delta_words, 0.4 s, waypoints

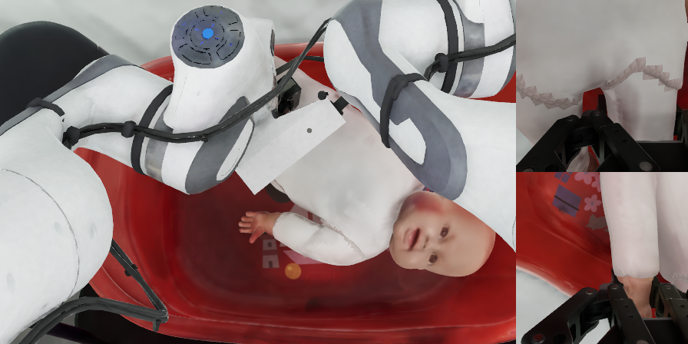R 160 899 411, -8 100 0, -86 -7 -50, 26. L 6 950 356, 16 98 9, -78 18 -59, 54. Camera 1269, 0 95 30, 100 0 0

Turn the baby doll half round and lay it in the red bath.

R right 38 up 12 near 50 tipaway 1 cw 30 close 25 L right 38 up 12 away 35 cw 30 close 39
